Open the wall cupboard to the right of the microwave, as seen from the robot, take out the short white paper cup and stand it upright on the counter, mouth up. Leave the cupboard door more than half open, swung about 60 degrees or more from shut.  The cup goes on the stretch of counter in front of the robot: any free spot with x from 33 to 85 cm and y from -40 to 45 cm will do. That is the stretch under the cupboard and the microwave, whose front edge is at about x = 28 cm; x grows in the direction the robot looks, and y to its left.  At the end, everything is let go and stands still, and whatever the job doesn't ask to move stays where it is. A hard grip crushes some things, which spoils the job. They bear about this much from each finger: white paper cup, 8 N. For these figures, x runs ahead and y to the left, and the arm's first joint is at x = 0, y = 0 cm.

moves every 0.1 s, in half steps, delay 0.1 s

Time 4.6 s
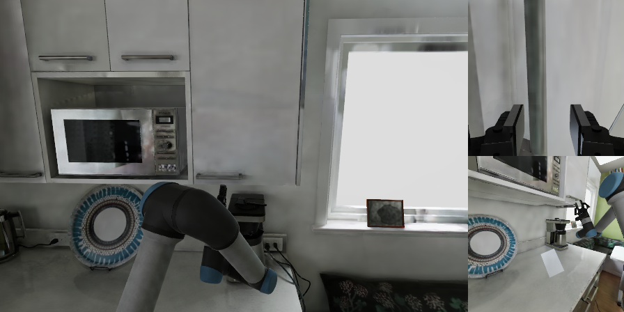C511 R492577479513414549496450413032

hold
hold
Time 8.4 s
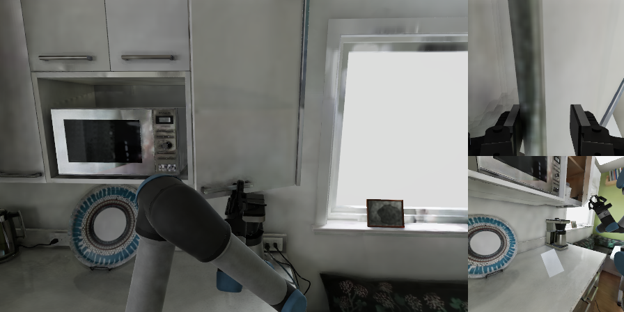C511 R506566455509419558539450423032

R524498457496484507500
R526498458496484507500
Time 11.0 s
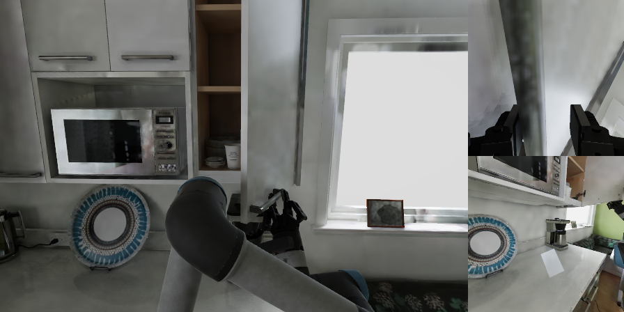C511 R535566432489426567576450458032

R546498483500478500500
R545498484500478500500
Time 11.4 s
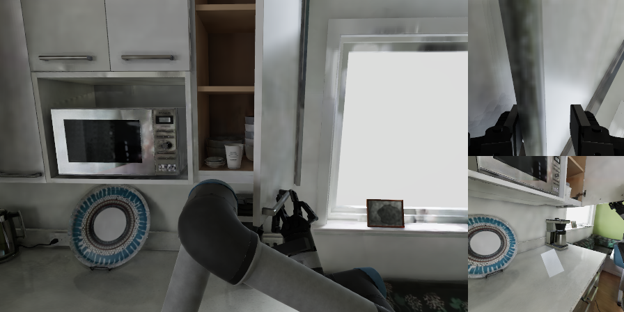C511 R540566430483427566580450465032

R538500489501482499500
R535500489500484500500
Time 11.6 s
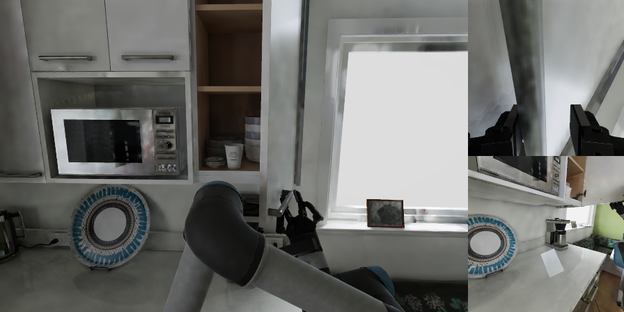C511 R543566429479426564581450469032

R527498492500488500500
R524498492500488500500
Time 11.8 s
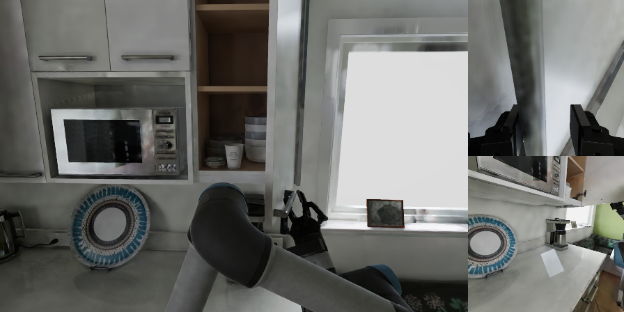C511 R545566429478426564582450471032

R522498494500490500500
R518500495500490500500
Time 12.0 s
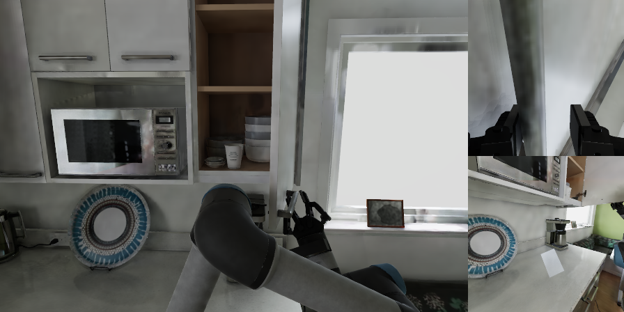C511 R546566428477426564583450473032

R514504494501494499500
R507508493
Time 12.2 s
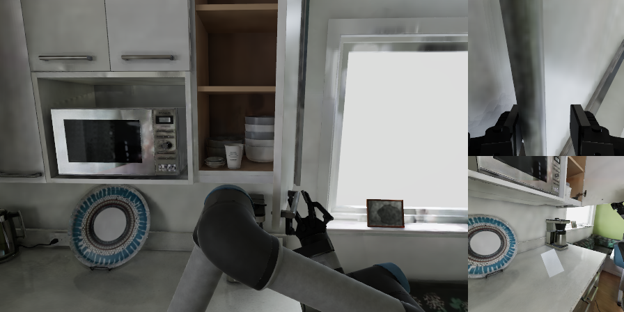C511 R548566428475426563583451475032

R503510491
R503510491
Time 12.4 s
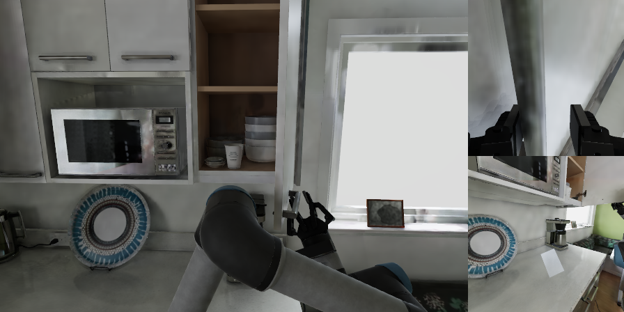C511 R548566428475426563583450475032

R503510491
R503510491
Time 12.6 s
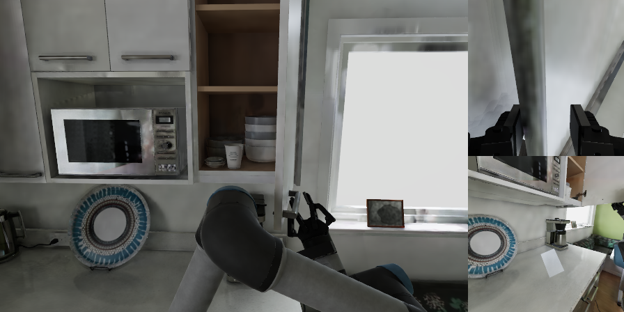C511 R548567427475426563583450475032

R503510491
R503510491
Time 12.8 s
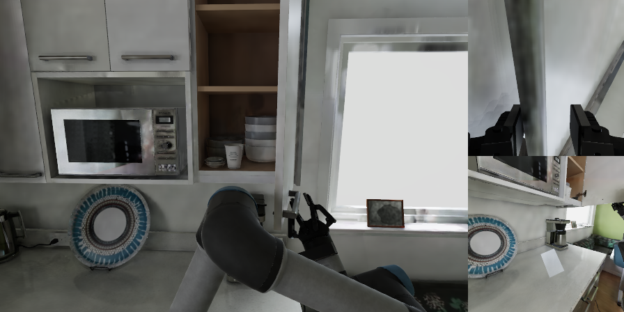C511 R548568427474426563583450475032

R503510491
R503508491
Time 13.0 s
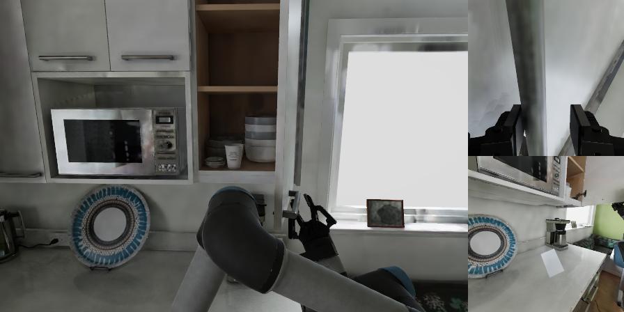C511 R549568426474426563583450475032

R501508493
R501508493
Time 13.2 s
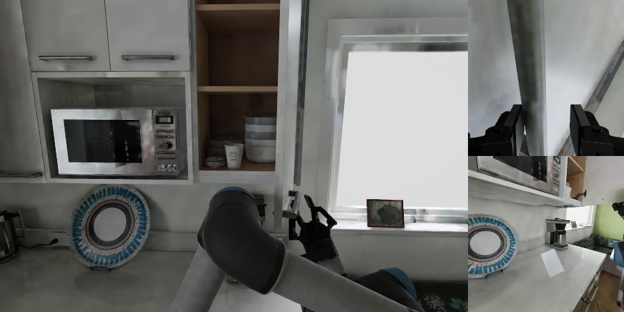C511 R549569426474426563583450475032

R501508493
R503506494
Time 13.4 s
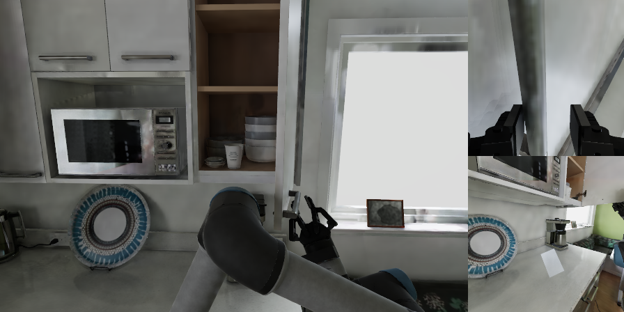C511 R549569425474426563583450475032

R503506494
R503506494
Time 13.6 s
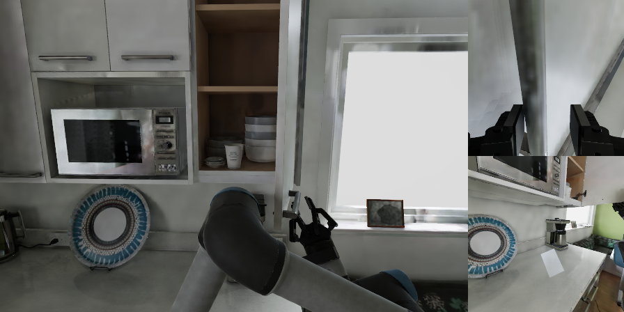C511 R549569425474426563583450475032

R503506494
R501506493
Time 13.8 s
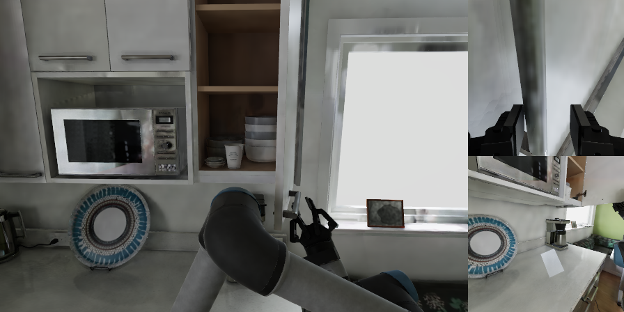C511 R549570425474426563583450475032

R501506493
R500506494
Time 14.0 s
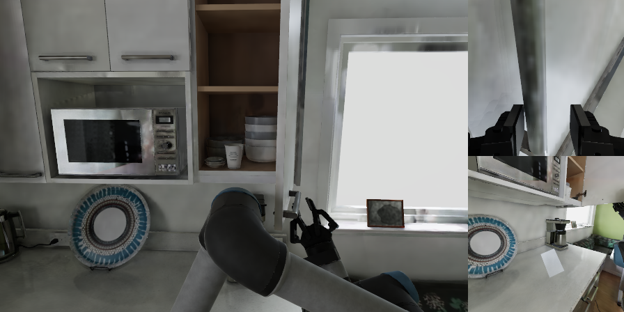C511 R549570424474426563583450475032

R500504497
R500504497
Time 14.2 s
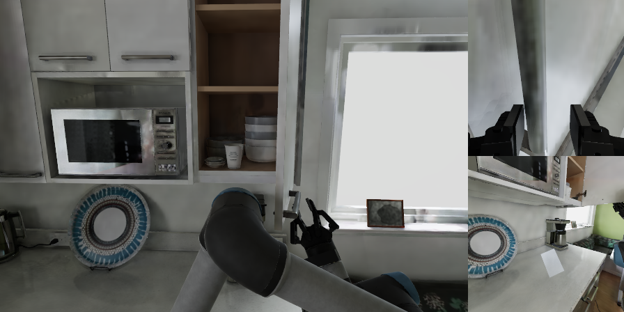C511 R549570424474426563583450475032

hold
hold
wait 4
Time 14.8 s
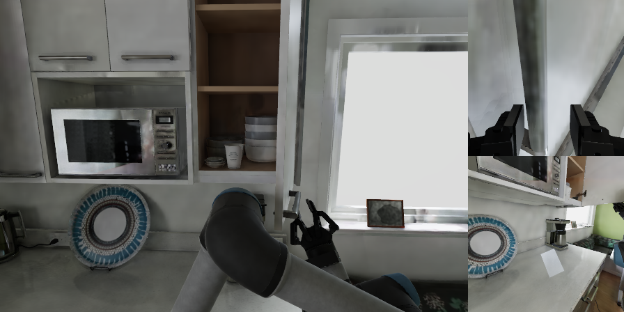C511 R549571424475426562583450475032

hold
R502510507496502502500
R502520513493504504500
R502530518492506506500
R502536521490506507500
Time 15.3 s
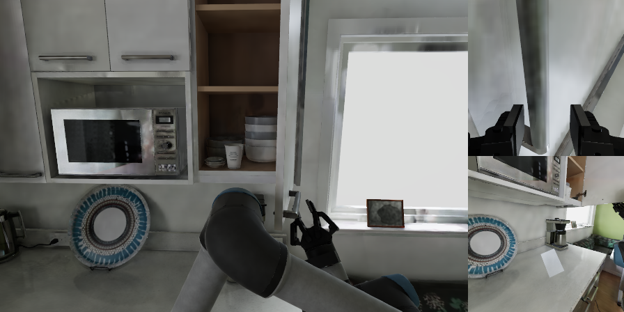C511 R550573425476427564583451475032

R499538524490506507500
R495538528489508509500
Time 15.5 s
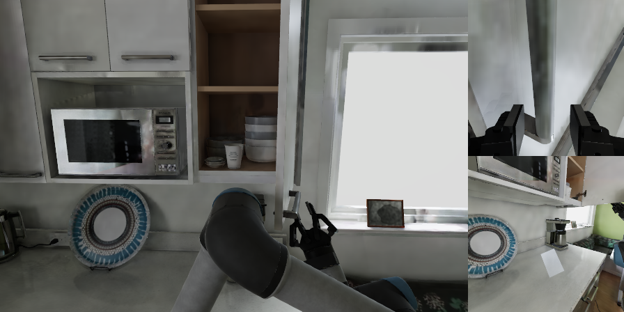C511 R550574426478428566584452475032

R492538531489508509500
R490538534488508510500
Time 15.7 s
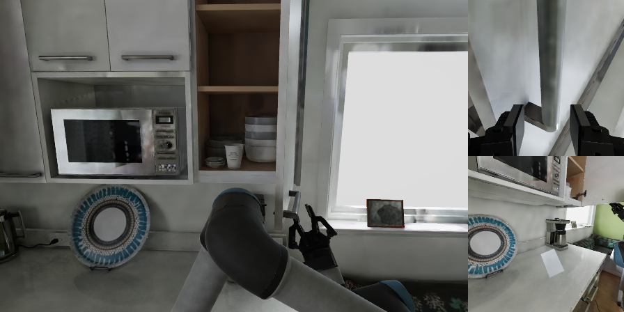C511 R550577427480429567584453474032

R488536536488508510500
R486534536486508509500
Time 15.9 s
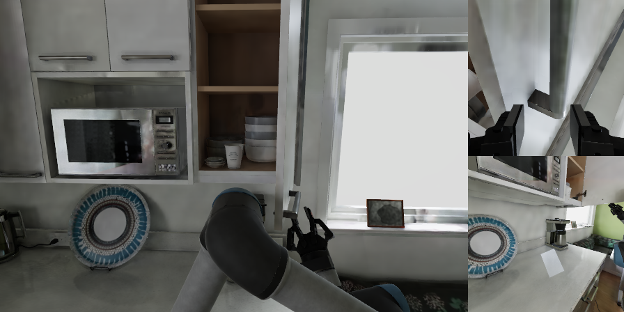C511 R549579429483430569585454474032

R486534536486508509500
R487526529489506506500
